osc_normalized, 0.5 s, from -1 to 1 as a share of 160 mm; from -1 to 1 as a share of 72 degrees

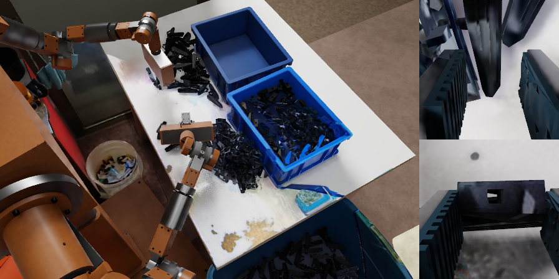R 445 72 44, 39 59 -71, 84 -55 0, 35. L 490 290 31, 0 0 -100, -14 -99 0, 23. Camera 113 -465 988, 32 40 -86, 78 -63 0

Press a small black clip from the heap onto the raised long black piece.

[0.003, -0.006, -0.084, 0.000, 0.000, 0.000, 0.47, -0.001, -0.003, -0.069, 0.000, 0.000, 0.000, 0.50]
